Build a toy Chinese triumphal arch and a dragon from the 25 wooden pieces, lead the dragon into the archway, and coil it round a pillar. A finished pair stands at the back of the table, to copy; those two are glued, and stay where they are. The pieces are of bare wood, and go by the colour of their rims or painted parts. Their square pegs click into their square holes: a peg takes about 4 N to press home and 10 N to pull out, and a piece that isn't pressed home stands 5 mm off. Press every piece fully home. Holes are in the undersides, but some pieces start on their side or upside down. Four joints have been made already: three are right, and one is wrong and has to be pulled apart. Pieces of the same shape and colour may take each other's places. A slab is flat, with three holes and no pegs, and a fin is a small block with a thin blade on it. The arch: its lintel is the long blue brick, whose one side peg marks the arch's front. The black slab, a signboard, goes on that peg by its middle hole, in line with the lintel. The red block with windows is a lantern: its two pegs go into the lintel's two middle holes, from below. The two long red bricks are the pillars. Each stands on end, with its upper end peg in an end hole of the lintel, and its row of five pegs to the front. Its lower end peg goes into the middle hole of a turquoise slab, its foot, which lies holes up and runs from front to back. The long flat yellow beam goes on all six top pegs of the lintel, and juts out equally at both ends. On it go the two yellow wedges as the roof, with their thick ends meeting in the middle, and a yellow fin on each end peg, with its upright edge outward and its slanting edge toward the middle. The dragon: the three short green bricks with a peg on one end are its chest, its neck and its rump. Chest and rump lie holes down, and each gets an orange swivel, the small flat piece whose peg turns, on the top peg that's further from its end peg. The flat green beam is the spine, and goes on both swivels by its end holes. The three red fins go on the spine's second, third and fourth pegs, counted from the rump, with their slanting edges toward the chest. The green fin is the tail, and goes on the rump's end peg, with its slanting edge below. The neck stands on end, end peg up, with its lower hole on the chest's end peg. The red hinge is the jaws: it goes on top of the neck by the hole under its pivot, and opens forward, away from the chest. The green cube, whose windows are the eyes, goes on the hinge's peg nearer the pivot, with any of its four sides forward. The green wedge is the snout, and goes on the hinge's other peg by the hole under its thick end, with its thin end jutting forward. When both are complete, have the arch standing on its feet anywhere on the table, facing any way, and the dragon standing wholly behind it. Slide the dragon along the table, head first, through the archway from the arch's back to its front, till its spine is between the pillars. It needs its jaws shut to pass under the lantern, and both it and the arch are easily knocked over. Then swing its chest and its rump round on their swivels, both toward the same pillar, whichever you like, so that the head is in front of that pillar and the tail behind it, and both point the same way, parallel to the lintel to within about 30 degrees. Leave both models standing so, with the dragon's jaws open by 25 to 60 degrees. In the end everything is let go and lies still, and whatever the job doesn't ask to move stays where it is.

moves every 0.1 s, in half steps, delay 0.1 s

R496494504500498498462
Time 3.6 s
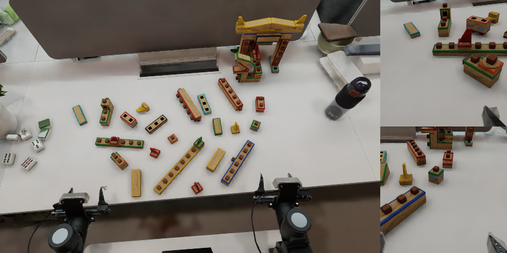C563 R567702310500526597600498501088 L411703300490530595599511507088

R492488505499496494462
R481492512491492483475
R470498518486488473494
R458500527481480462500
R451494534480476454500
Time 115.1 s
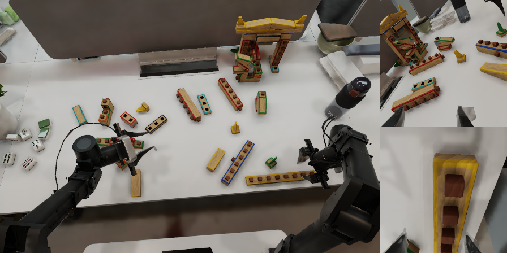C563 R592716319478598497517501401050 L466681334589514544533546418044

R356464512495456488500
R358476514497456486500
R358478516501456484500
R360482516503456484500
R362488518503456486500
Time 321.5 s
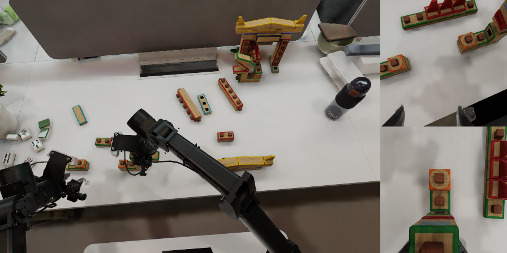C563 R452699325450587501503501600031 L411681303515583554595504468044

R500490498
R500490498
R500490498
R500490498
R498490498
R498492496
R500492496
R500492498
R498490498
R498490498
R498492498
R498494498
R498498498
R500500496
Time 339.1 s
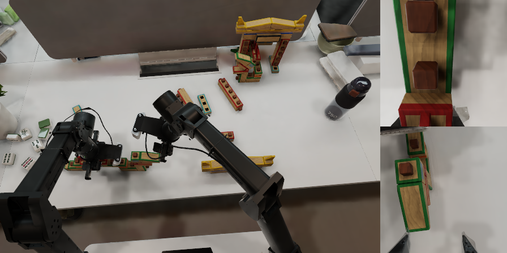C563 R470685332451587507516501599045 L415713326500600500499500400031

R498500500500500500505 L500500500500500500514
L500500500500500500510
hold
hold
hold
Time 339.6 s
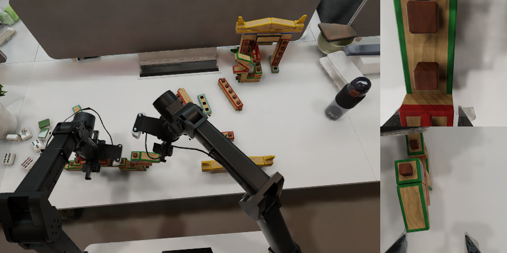C563 R470684332451587508516501599049 L415713326500600501499501400043

hold
R513506511492518501500 L500478498
R526510520486534503500 L500456498
R547512536473564508500 L500420496498498500500
R562510553467588511500 L499396494500496500500
R567510560461602513500 L492406479504478494500
R567514560459606515500 L485430465509460491500
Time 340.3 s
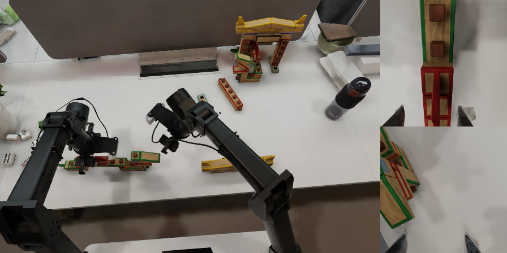C563 R480689339453587512556519581049 L415699326500600502501502400043

R569514558458606519500 L486464475507468493500
R569514558460606521500 L497486490502484496500
R569512558462608523500
R571514558462608523500
R571514560464608525500
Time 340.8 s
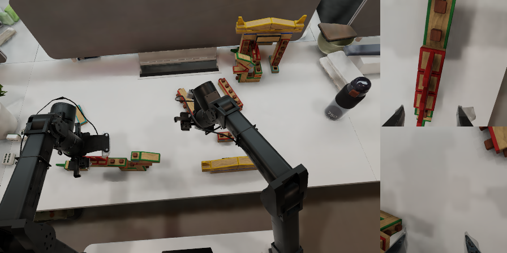C563 R497694352457588522590543503049 L414692323503600506516505401043

R571514558464606525500
R573516558466606527500
R573520558465608529500
R573526560465608531500
R573526558465608533500
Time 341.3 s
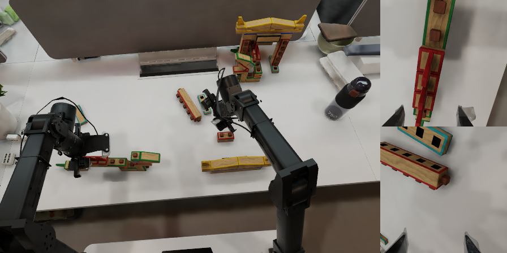C563 R515697366463587532547547426049 L414692323503600506517505402043

R573522558469606536500
R573520560471606536500
R573518560473608536500
R575522559473608538500
R575522559475608538500
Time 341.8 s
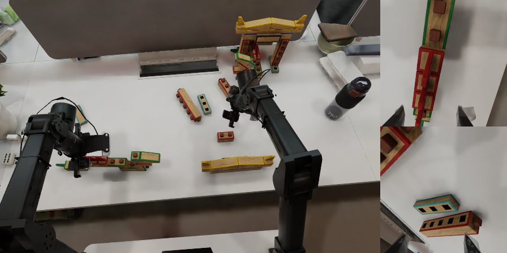C563 R535703381471587539454523414049 L414692323503600506517505402043

R577522561477608540500
R558532553483586533500
R538544545488564525500
R518530528493536513500
R503510510498514506500
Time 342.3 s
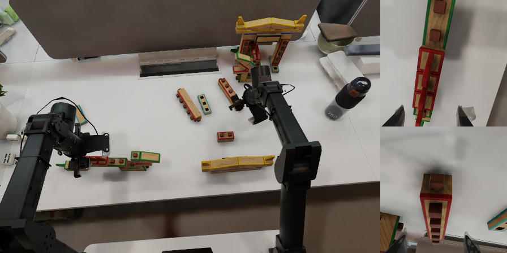C563 R548711391478587544411500454049 L414692323503600506517505402043

R500496504
hold
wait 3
R495520512
R490544523
R488560527
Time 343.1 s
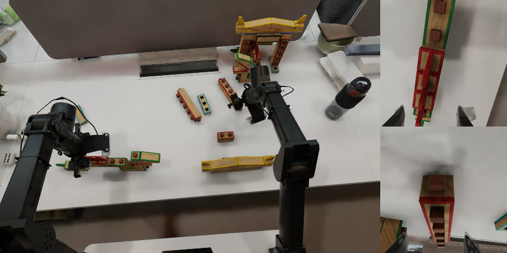C563 R547713393478587544409499458049 L414692323503600506517505402043

R488562525
R495532518
R499512510
R502498504
hold
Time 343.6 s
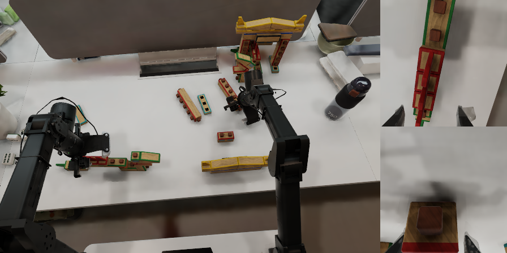C563 R545722397478587544410499457049 L414692323503600506517505402043

hold
hold
R502502500502502500471
R502502500502502500471
R500500500500500500483
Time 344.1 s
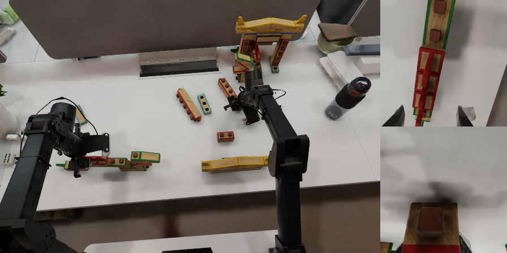C563 R545723397478587544409499458034 L414692323503600506517505402043

R500496500500500500490
R500496500500500500489
R500496500502500500489
R494466501504490494490
R490436501509478487490
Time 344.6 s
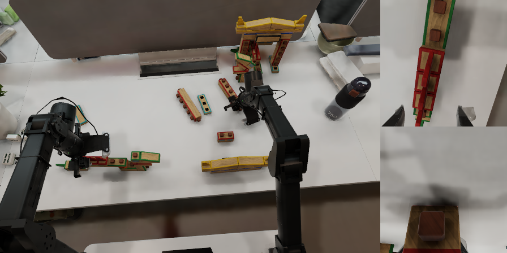C563 R546723397479587544409500458032 L414692323503600506517505402043

R476418500523450470490
R466420495534428455490
R458424496541414445490
R458432498543412441490
R464440501545414440490
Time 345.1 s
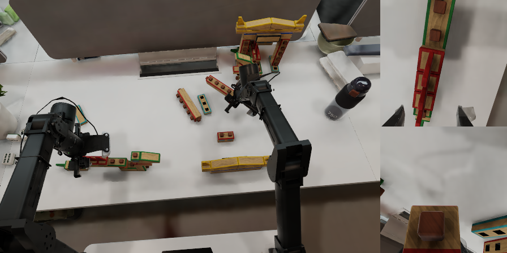C563 R539707396481584551442532426032 L414692323503600506517505402043

R464442503548414436490
R461440505548416434490
R459440505550418432490
R460440503550420430490
R461440505550422428490
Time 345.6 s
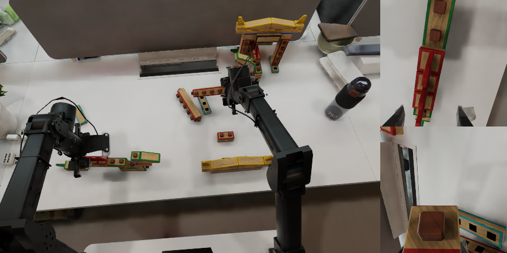C563 R528697395480573565528568432032 L414692323503600506517505402043

R461440505550426426490
R461440505552428426490
R460442503553430424490
R460444503553432420490
R460450503555436418490
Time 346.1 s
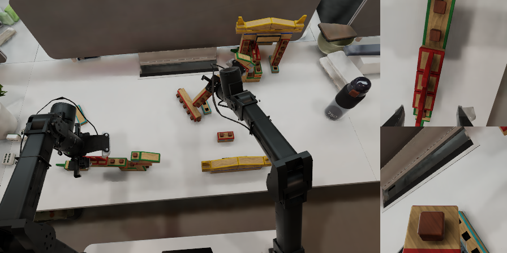C563 R519689394477562575584552483032 L414692323503600506517505402043

R460458503555438420490
R469478505545454438490
R479494506534468455490
R492492505522484476490
R496484506513494491490
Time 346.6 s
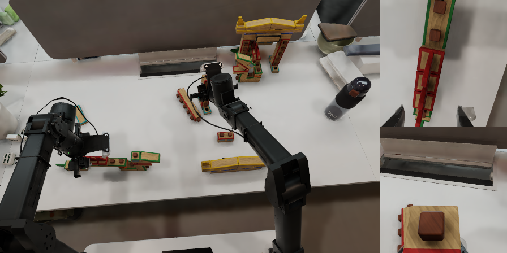C563 R512688393474552582596503529032 L414692323503600506517505402043

R498480506508498499490
R498480506508500501490
R498480506508500501490
R498480506508500501490
R498482504506498502490
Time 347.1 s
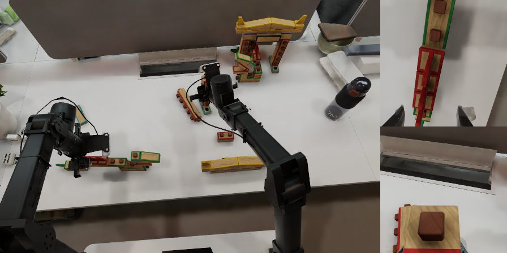C563 R512688394474551582596502529032 L414692323503600506517505402043

R498482504506498502490
R498482504506498502490
R498482504506500502490
R498482504506500501490
R498484504
R498484504
R498486502
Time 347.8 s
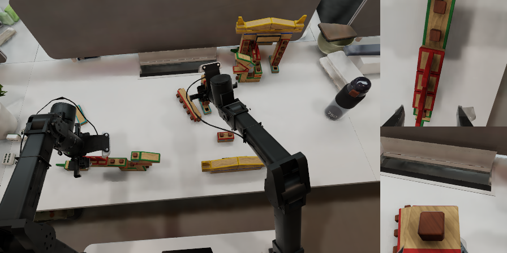C563 R512687394474550582596502529032 L414692323503600506517505402043

R500488502
R500488502
R500488502
R498488502
R500488502
R500488502
R498490502
R498488502
R500488502
R500490502
R498492506
R497494508502502502490
R497498508
R499506506
R500508504
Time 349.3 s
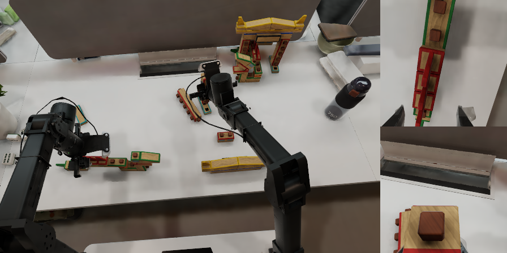C563 R512686395474549583596502529032 L414692323503600506517505402043

hold
hold
hold
R500502502
R500504500500500500490
R500508500
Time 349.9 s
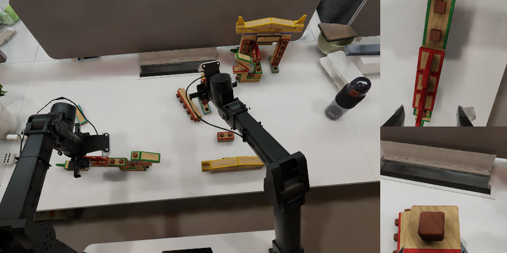C563 R512687395474549583596502529032 L414692323503600506517505402043

R498510500
R498508500
R500506500
hold
hold
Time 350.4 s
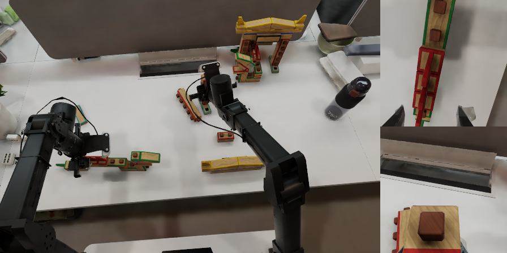C563 R512688395474549583596502529032 L414692323503600506517505402044

hold
R498502500498500498490
R498502498
R500502498
R500502498
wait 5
R500502498496500500490
hold
hold
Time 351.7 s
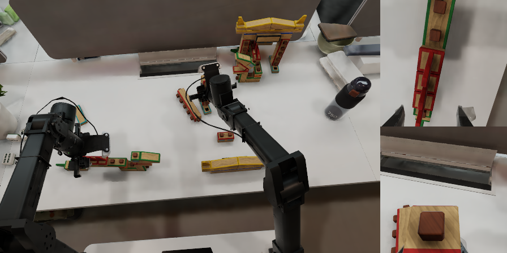C563 R512689395475551582596501529032 L414692323503600506517505402044

hold
hold
hold
hold
hold
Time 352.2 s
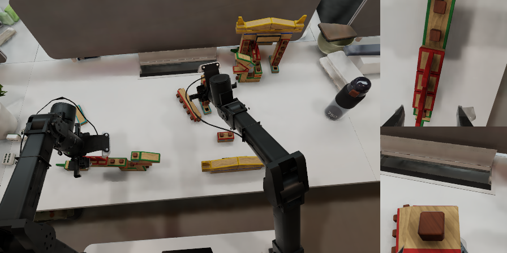C563 R512689395475551582596501529032 L414692323503600506517505402044

R498502500
hold
R498506500
R498510500
R498512500
R498512500
R498510500
R500508498
R500510498
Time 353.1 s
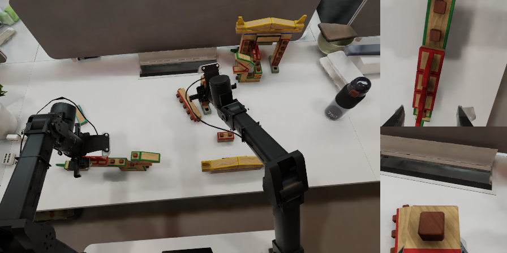C563 R512690395475551582596502528032 L414692323503600506517505402044

R500510498
R500510498
R500508498
R500508498
R500508496
R500506498
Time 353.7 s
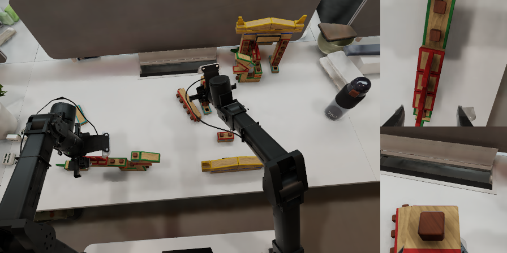C563 R512690395475551582596502528032 L414692323503600506517505402044

R500506498
R500504498
R500504498
R500504498
R500504498
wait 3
R500518496498500498490
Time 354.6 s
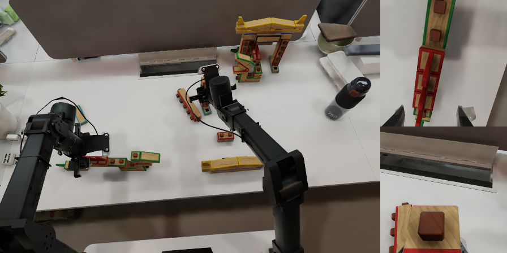C563 R512691395475551582596502528032 L414692323503600506517505402044

R501536494494500496490
R501548492490500495490
R503558488485500493490
R503560486485500493490
R505562484483498493490
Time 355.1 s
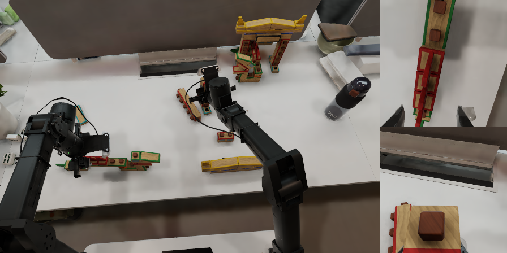C563 R512692395475551582596501528032 L414692323503600506517505402044

R505560484483498493490
R505558484483500493490
R505540488488500495490
R505522492492500497490
R502516494494500498490
R502510496496500498490
R502512496
R502514496
R502514494
R502514494
R502514496
R502514496
R502514494
R502514494
R502514496
R502512496
R502514494
R502514494
R502514496
R499482488494494496490
R494450479495488494490
R475426444491458489490
R459404414491434485490
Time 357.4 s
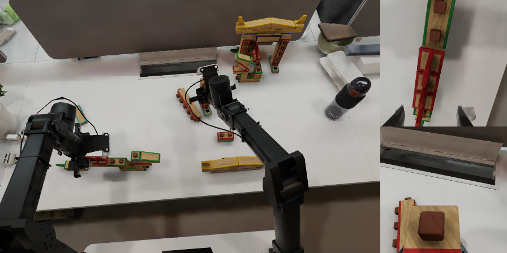C563 R510687391469556577593500537032 L414692323503600506517505402044

R441426385491410485490
R437462368491400487490
R432494358492394495490
R432500354496394504490
R435520362503404516490
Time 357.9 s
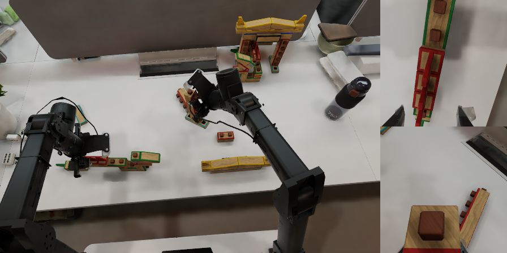C563 R496678363428562533543501590032 L414692323503600506517505402044

R439542370506414525490
R457554412504442520490
R474548452507466517490
R488526481505484510490
R493506491501492506490
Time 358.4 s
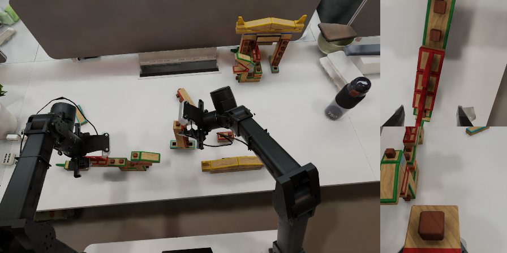C563 R488690345415552503504502600032 L414692323503600506517505402044

R495492494499494506490
R497492494499494506490
R497492494499494506490
R497494494500496504490
R497494494
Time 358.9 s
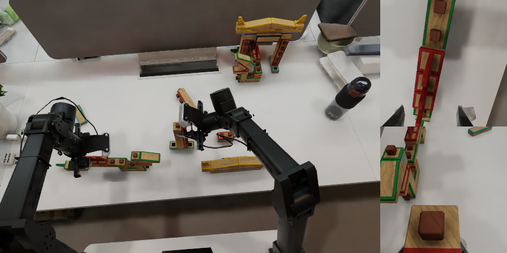C563 R488689345414552502503501600032 L414692323503600506517505402044

R497494494
R499496494
R499496494
R499496494
R499496494
R499496494
R499496494
R499496494
R499498494
R500498496
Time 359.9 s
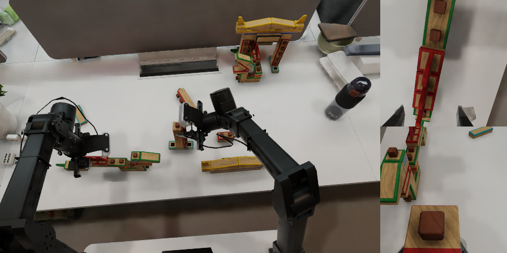C563 R487689345414550502502501600032 L414692323503600506517505402044

hold
hold
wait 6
R502510500
R506520501
R506520502
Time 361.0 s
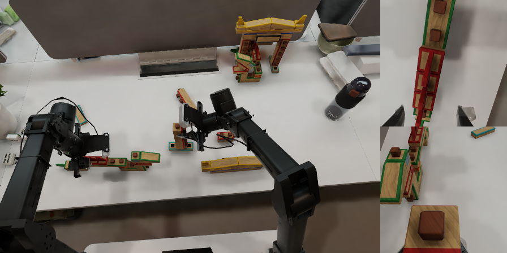C563 R487690344414550501502502600032 L414692323503600506517505402044

R502512504
R500510504
R500514502
R500512502
R500508502
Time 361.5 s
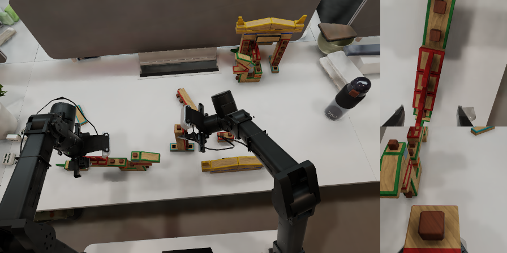C563 R488692344414550501502501600032 L414692323503600506517505402044

R500504502
R500506502
R500506502
R500504502
R500504502
R498504502
R498506502
R500506502
R500504502
R500506502
R500506502
R500504502498500498514 L498500500500500500506
R500504502498500498514 L500500500500500500506
R500506502498502498510
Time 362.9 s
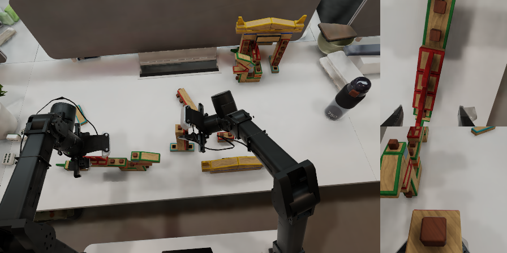C563 R488692344413550501501501600039 L414692323503600506517505402047

R502512502
R502512502
R502510502
R536512503 L490496521506514504500
R570514506496504496500 L483492541509526507500
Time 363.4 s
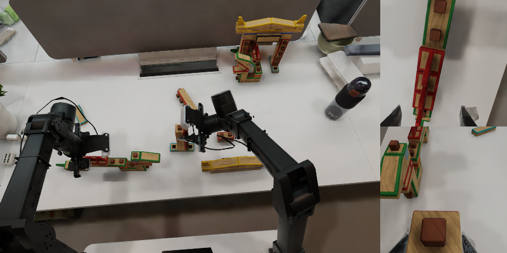C563 R489692344413550500501501600044 L413692323503600506516505401049

R600500502495516490500 L463500577517548517500
R611484495493528485500 L451508602522566526500
R571488494497520488500 L440522619523578534500
R526504498499510492500 L436528621523580538500
R504518498497504492500 L432534621520582544500
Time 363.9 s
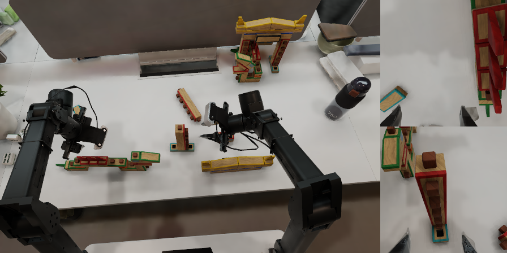C563 R507688344416553509513503599044 L404694343494598520472518406049

R504514502497504494500 L430536621520582548500
R504510502499502494500 L428546614516576552500
R504510502499502494500 L429554608514572553500
R504510502498504496500 L443554583508552543500
R504512504498504496500 L457550563508534529500
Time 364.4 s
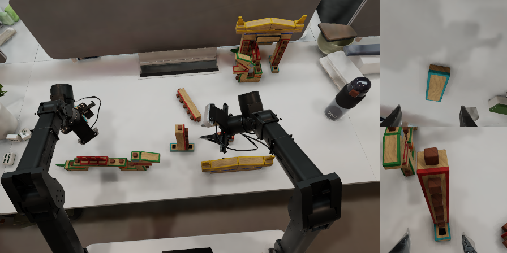C563 R507689344416554509513504599044 L388710370479589539418505444049

R504512504 L475526534505516516500
R504510504 L489504517505506508500
R504510504 L494494505
R504510502499502494500 L496494504
R504510502 L496492502
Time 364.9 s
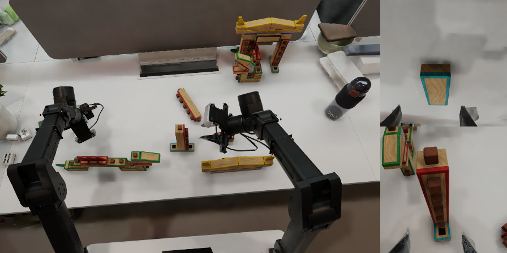C563 R507689344416554509513504599044 L385714374477588542414501450049

R504510504498502496500 L496492502
R504512504498504496500 L496492502
R504512504 L496492502
R504512504 L496490504
R504512502 L496490504
